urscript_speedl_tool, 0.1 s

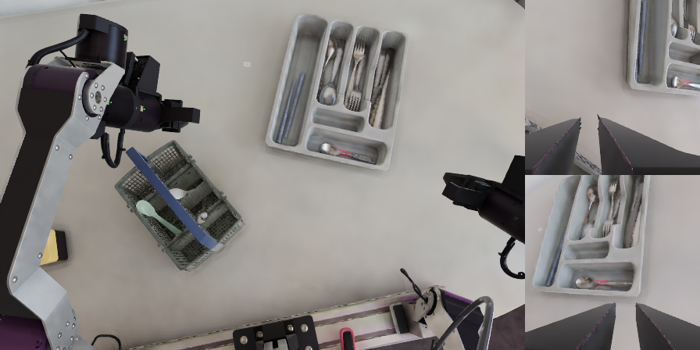R 318 545 143, -23 76 61, 93 35 -9, 15. L -143 543 248, 35 90 27, 93 -31 -20, 16. Camera 762, 0 96 26, 100 0 0

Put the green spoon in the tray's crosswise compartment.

speedl(in_tool([0.000, 0.000, 0.000, 0.00, 0.00, 0.00]), a=5) # right
rq_move(207) # right
speedl(in_tool([-0.032, -0.124, -0.066, 0.00, 0.02, 0.02]), a=5) # left
rq_move(205) # left
